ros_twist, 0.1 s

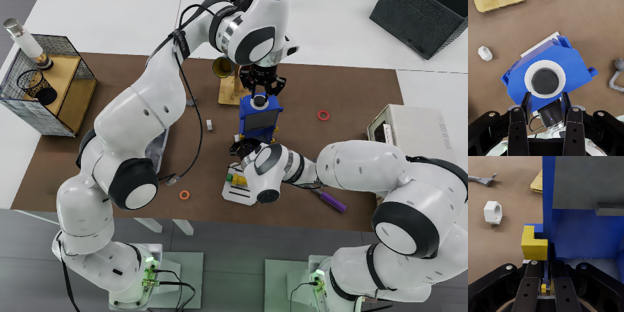R 475 0 82, 82 26 -50, 30 -95 1, 7. L 506 -48 319, -3 -1 -100, -25 -97 2, 39. Camera -40 12 1045, 41 1 -91, 6 -100 1

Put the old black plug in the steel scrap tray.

right_twist: {linear: {x: 0.000, y: 0.000, z: 0.000}, angular: {x: 0.00, y: 0.00, z: 0.00}}
right_gripper: {position: 0.000}
left_twist: {linear: {x: 0.000, y: 0.000, z: 0.000}, angular: {x: 0.00, y: 0.00, z: 0.00}}
left_gripper: {position: 0.039}
